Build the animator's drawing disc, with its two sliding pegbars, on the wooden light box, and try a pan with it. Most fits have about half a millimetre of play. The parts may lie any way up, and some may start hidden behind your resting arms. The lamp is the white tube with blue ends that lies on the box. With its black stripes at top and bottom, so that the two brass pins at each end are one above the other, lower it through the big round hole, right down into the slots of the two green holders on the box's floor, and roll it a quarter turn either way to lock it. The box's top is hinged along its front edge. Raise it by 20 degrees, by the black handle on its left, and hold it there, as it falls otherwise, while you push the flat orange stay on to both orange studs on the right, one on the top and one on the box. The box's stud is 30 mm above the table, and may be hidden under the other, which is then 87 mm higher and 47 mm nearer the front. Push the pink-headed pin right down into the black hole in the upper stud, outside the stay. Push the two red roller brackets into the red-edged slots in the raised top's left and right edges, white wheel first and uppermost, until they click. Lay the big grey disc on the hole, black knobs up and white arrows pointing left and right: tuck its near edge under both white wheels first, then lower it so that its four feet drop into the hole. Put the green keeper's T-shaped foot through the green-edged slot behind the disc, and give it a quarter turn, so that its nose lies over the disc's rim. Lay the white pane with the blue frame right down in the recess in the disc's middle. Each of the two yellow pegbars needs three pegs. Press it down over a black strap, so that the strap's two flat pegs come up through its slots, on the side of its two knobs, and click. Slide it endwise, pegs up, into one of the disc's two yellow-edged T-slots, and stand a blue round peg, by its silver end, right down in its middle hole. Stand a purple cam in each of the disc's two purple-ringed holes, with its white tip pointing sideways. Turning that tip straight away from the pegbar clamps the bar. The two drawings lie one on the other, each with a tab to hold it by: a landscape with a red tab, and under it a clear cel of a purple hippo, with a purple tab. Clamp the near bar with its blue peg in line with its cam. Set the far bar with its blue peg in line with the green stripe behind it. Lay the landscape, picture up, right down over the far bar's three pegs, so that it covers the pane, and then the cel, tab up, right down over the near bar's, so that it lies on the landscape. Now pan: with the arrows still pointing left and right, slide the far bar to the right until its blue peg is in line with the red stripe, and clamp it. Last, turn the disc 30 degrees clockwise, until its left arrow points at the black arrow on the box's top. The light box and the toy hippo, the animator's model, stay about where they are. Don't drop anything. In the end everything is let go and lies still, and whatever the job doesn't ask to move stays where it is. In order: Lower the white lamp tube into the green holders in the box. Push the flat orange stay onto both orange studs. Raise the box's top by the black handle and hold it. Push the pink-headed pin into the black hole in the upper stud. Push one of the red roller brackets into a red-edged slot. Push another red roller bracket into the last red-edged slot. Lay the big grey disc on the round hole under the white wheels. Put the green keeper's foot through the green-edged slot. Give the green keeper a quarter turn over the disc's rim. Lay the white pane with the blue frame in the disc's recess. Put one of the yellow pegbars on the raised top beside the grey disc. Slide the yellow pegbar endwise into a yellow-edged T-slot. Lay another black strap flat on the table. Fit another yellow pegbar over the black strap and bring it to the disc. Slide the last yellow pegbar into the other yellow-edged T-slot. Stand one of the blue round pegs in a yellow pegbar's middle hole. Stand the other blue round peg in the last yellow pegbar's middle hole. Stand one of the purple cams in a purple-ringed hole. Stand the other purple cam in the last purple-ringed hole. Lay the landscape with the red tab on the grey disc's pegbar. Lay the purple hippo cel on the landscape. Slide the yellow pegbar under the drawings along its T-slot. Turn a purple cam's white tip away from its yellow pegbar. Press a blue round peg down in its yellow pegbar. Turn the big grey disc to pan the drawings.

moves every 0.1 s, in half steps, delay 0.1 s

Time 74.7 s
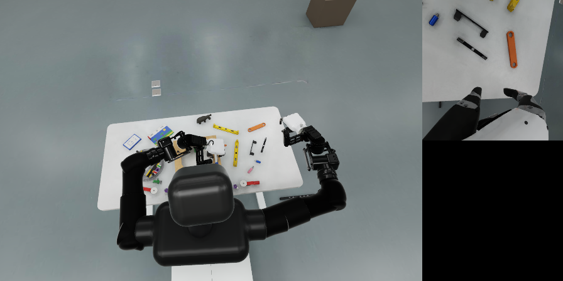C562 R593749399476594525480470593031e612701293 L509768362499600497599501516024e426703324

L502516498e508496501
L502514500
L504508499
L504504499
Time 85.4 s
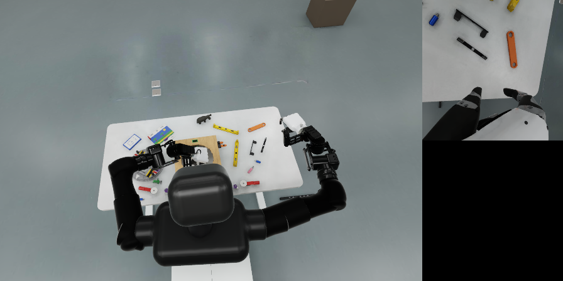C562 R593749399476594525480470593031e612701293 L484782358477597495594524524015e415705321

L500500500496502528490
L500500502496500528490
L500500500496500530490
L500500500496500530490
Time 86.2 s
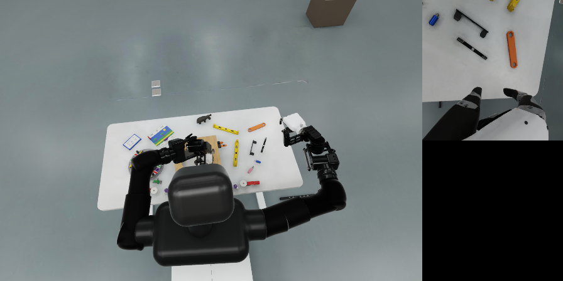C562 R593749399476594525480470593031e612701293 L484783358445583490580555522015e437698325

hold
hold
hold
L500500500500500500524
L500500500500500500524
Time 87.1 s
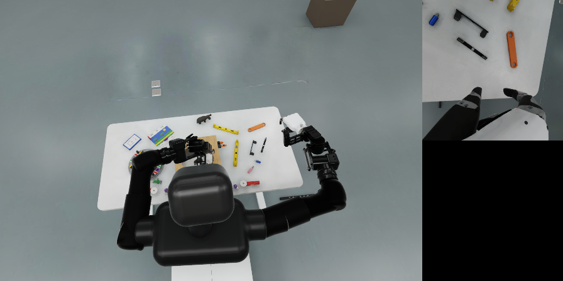C562 R593749399476594525480470593031e612701293 L484783358445583490580556522029e438697325

L502490500502500498500e500480498
L505480505507502495500
L506476501507500493500
L504476502507498493500
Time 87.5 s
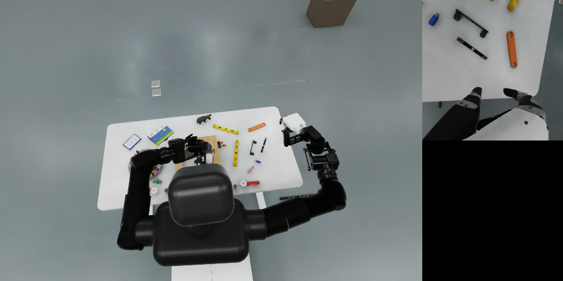C562 R593749399476594525480470593031e612701293 L485781358446584493581554523029e436695324

L501474506508502483500
L500470514512504473500
L491480521510506467500
L485494522507508465500
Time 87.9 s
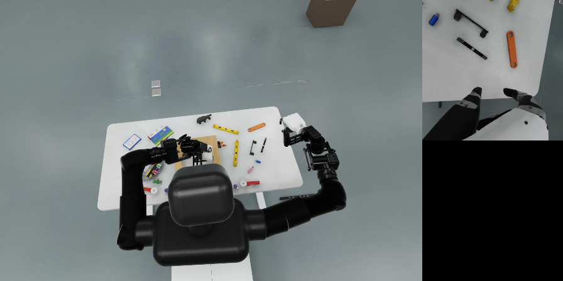C562 R593749399476594525480470593031e612701293 L486775360459591501589540523029e427693323

L481502524505506464500
L481502524505506464500
L481502522505508464500
L481502522505508464500
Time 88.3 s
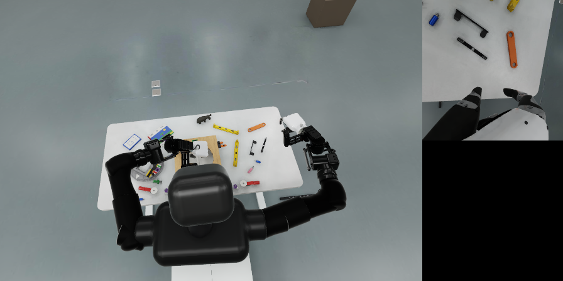C562 R593749399476594525480470593031e612701293 L484774365484598508597514518029e413697320

L481502526505506464500
L481502526505506464500e468526484
L486504514501502478500e485510492
L491514507
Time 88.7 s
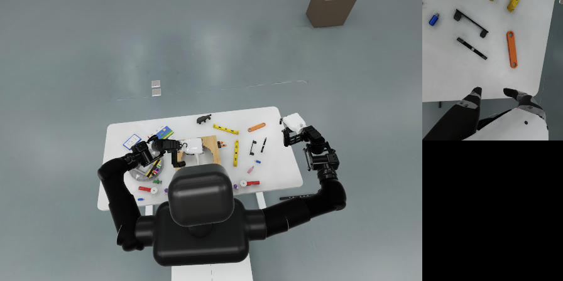C562 R593749399476594525480470593031e612701293 L482773370509599513599489511029e405703317

L502514502
L504518501
L502516502
L502516502
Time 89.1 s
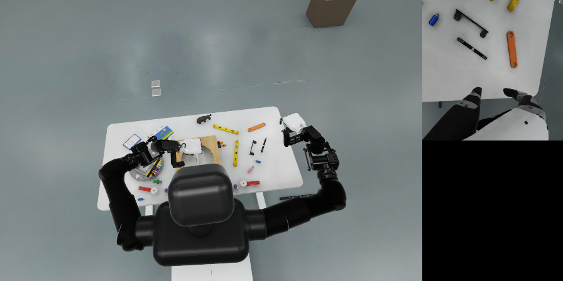C562 R593749399476594525480470593031e612701293 L481776370511599512599488512029e405704317

L504516501
L504514501
L502508500
hold
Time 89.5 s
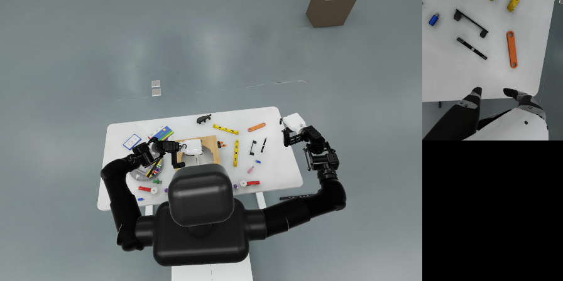C562 R593749399476594525480470593031e612701293 L482779371511599512599488512029e406706318

hold
hold
hold
hold
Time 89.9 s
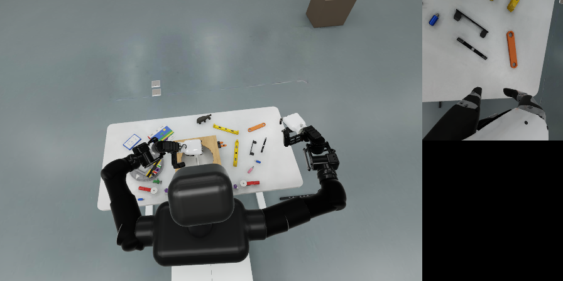C562 R593749399476594525480470593031e612701293 L482779371511599512599488512029e406706318

hold
L500502500499500508500
L500504500498500518500
L502504500497500522500
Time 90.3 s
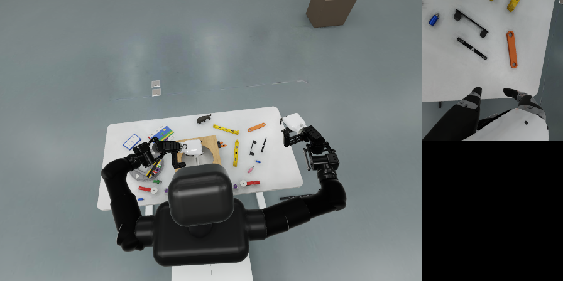C562 R593749399476594525480470593031e612701293 L481780371507599511599492513029e408705318

L504506501497502522500
L502506500497502522500
L502506498497500522500
L502506498497500522500
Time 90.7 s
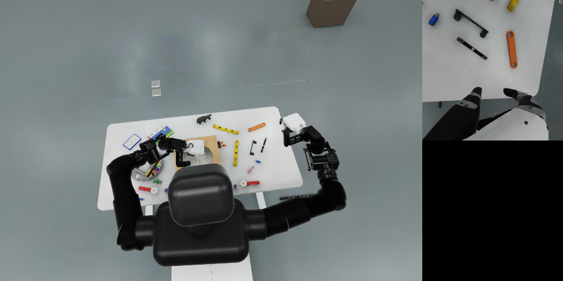C562 R593749399476594525480470593031e612701293 L481781371491599509599508513029e414702321

L504506499497502522500
L504502501498502512500e529482508
Le514488502
hold
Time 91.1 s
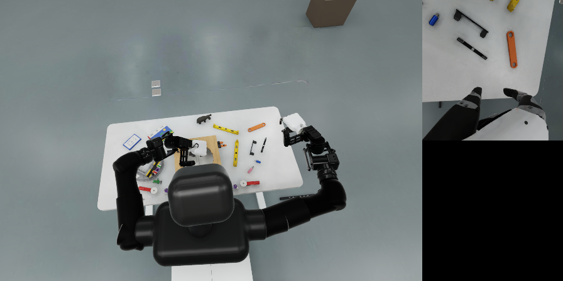C562 R593749399476594525480470593031e612701293 L482783370480598507597519512030e420699323

hold
L498500500502500500468
L498500500502500500468
L498500500500500502488
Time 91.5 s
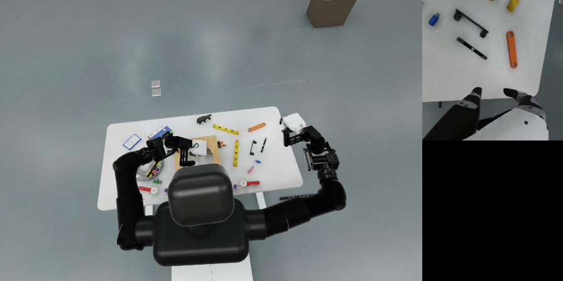C562 R593749399476594525480470593031e612701293 L482782371480598508597519512016e420699323

L498502500500500502488
L498502500500500500488
hold
hold
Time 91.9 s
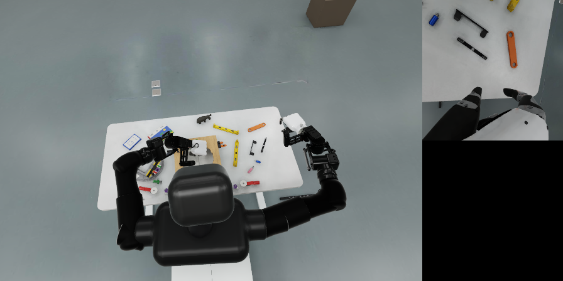C562 R593749399476594525480470593031e612701293 L482782371480598508597519512016e420699323

hold
hold
L500500500
L500500500500500498490
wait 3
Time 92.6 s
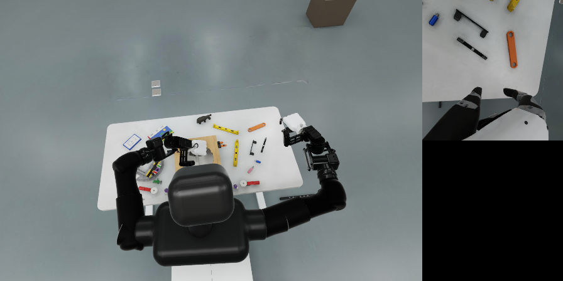C562 R593749399476594525480470593031e612701293 L482782371481598508598518512016e420699323

hold
L500500500500500500524
L500498500500500500524
L502498500500500498516
L504498499500500498505
L504498499
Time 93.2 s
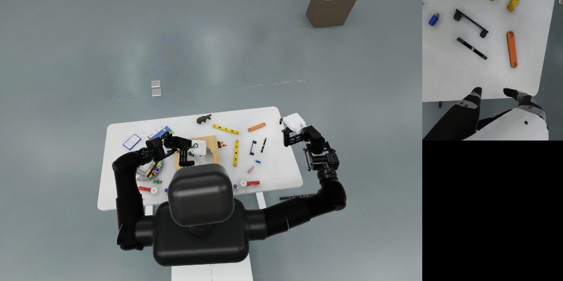C562 R593749399476594525480470593031e612701293 L482783371481598508598518512030e419699323

hold
R486516512500500486500 L502480502
R471532524500500472500 L500464502e502466496
R452534530500496468500 L477452503502494496496e479458487
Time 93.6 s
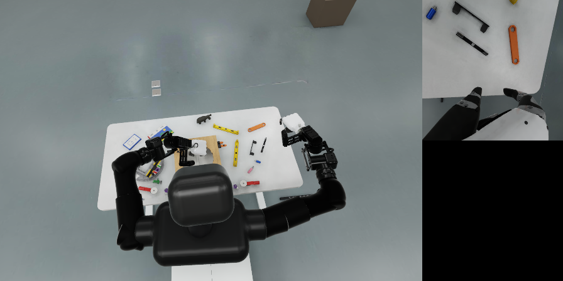C562 R593752400484596525479472594031e611702294 L482780370481598507598518512030e418697322

R451532534502496468500 L457450507503488494500
R453528532502496472500 L436464512503478492500
R456526527501496476500 L430476513505476491500
R463520523503496480500 L436484508503478490500
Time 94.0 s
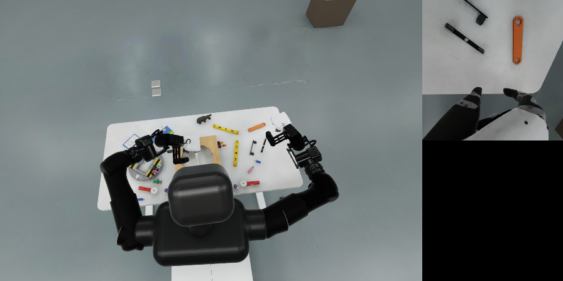C562 R586759406507597525472478594031e608705302 L473772372485599508597513523030e411691318

R463522521503496480500 L436486508501478490500
R465526524501498476500 L432484507504476488500
R465524522501498480500 L436484508503478490500
R463522523501496480500 L436486508503478490500
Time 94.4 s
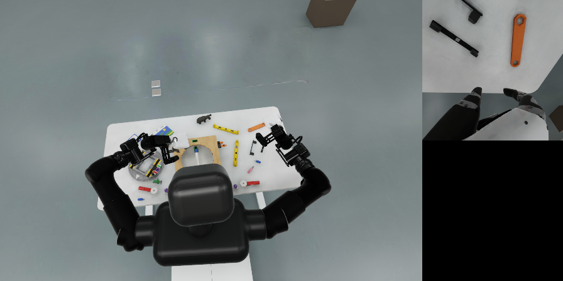C562 R581765410523594526468482593031e604708308 L460769374491599508592505538030e400690312

R467524524501498476500 L432484509504476488500
R465522522501498480500 L436486508501478490500
R465522524501498480500 L438484508503478490500
R466524526501498476500 L434482508504476488500
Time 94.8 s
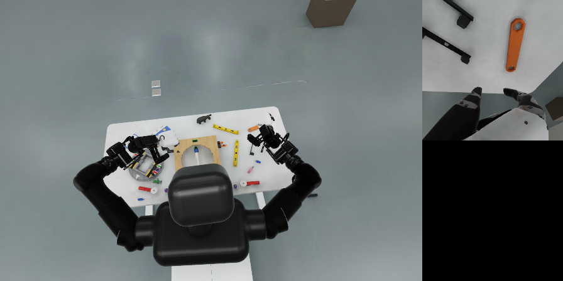C562 R576770414538589526465488593031e597712315 L448766376497600509585498552030e392690305

R463522521501496480500e454500540 L436486508503478490500
R463524521503496480500e450496540 L436486510503478490500
R464512532505498476500 L434484508504476488500
R460514527503498480500 L436484508503478490500
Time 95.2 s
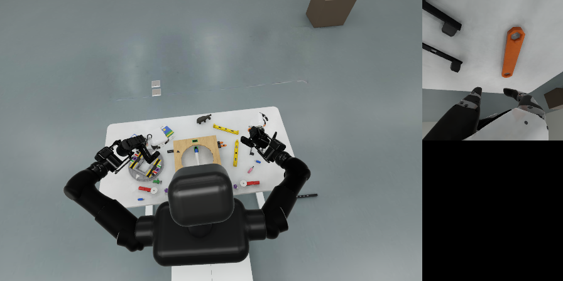C562 R572777418553580526463494593031e588713323 L435762378503599511575491565030e386690298

R461522523501498480500 L436484508503478490500
R467528524501498476500 L432482509503476490500
R465526522501496480500e428508529 L436486510503476492500
R472520511501498490500e451498520 L436486510505476491500
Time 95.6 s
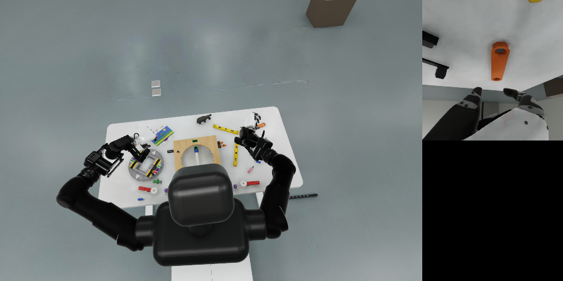C562 R568783422566570527462501592031e577717328 L422759380508599514563484576030e382690291

R480504512 L432484509506476489500
R491508505 L432486509503478490500
R496514499 L434484510503478490500
R496514499 L432482509503476490500
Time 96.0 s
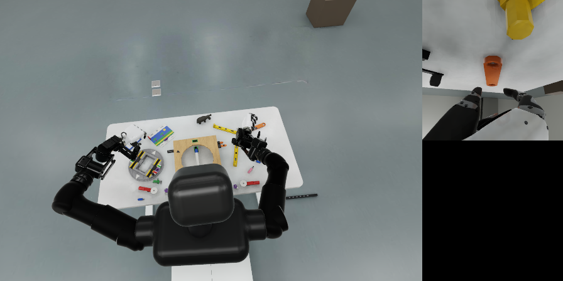C562 R565785424567568528461500592031e571718330 L410756382513598518549478585030e379691286

R498514500 L436486508503478492500
R498510500 L436486508503478490500
R498508500e491494505 L434486508503478490500
R498506500e491492505 L439486506503480492500
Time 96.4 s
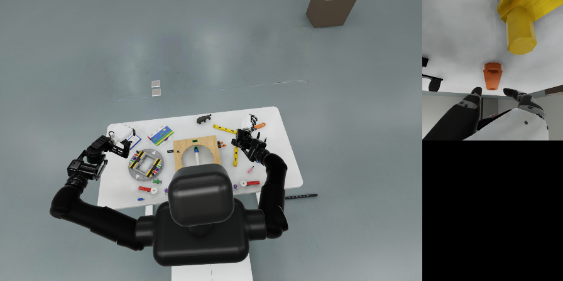C562 R565788423567568528461501592031e570719330 L397753384516596522533473591030e378691283

R493494505 L465492504502488496500
R496496503 L471494504501490496500
R498500502 L469492504501488494500
L469492504502490496500
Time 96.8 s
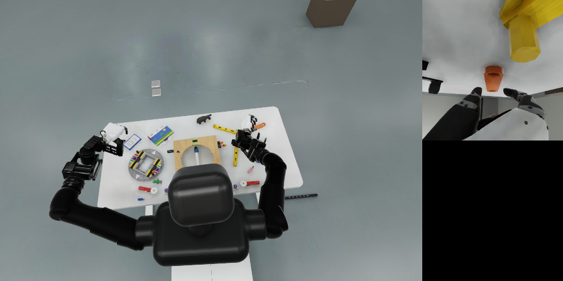C562 R565788424567568528461500592031e569718331 L389750385518595525523471593030e377691282

L475496503502492498500
L480496501500492498500
L484496502501494496500
R500502500 L484496502500494498500
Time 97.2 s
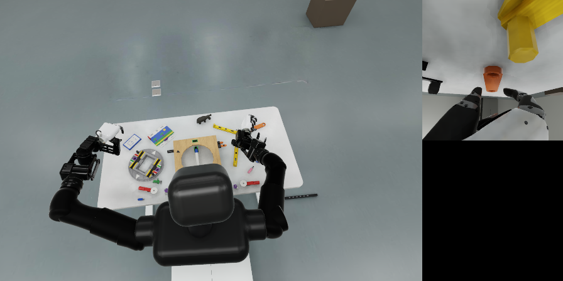C562 R565788424567568528461500592031e569718331 L385750386519594527517470594030e377691281

R500502500 L486496502
L488496502500496498500
L488496502502496496500
L492498501
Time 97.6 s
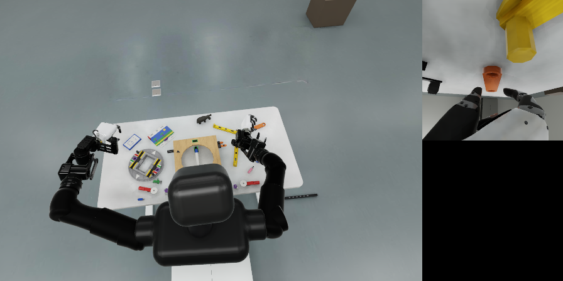C562 R565788424567568528461500592031e569718331 L382749386519594528514469594030e377692281

L494500499
hold
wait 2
R500504500
R500510500
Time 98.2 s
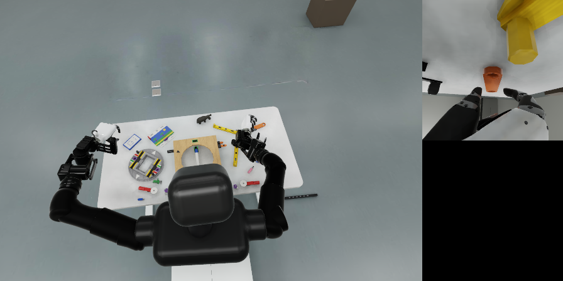C562 R565788424567568528461500592031e569718331 L381749386519594528513469594030e377692281

R498512500
R498512500
R498512500
R500514500
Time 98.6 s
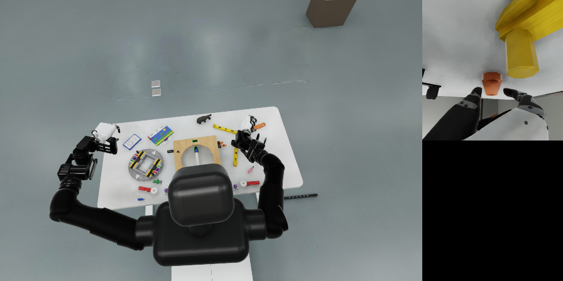C562 R565790424567568528461500592031e568720331 L381749386519594529513469594030e377692281

R498510500
R498506498
R498504500
R500506500
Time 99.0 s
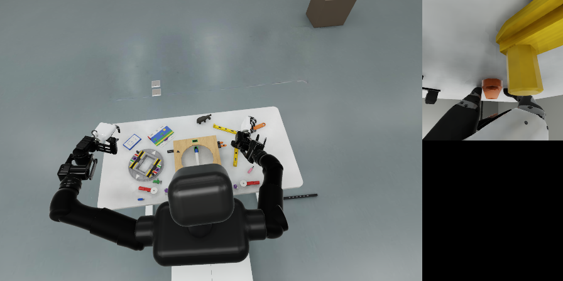C562 R565792424567568528461500592031e567721330 L381749386519594529513469594030e377692281

R500504500
R500504498
R500500500
hold
R500498498
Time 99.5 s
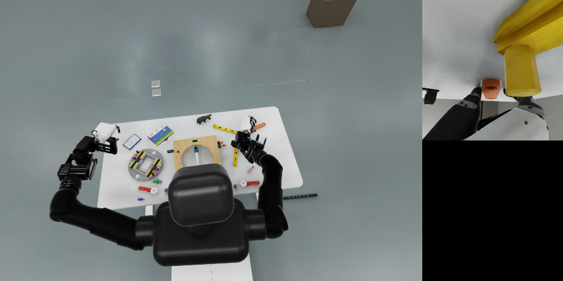C562 R565792424567568528461500592031e566721330 L381749386519594529513469594030e377692281

hold
R500498500500500500470
R502498500500500500470
R502498500500500500481
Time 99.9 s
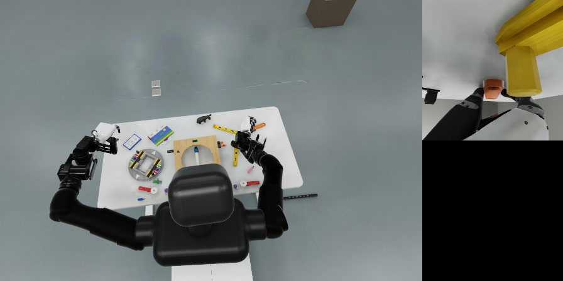C562 R565792424567568528461500592022e567721330 L381749386519594529513469594030e377692281

R502498500500500500481
R500500500502500500481
R500484500
R500472500
R501458504
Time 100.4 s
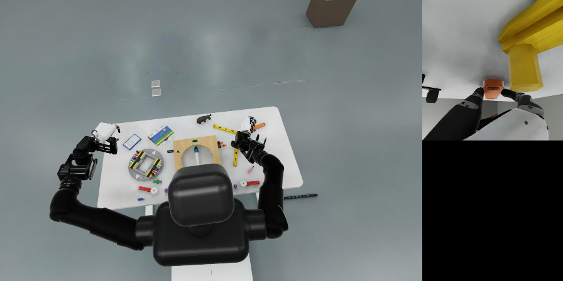C562 R565790423567568529461500592022e568720330 L381749386519594529513469594030e377692281

R503458504
R504472502
R504488502
hold
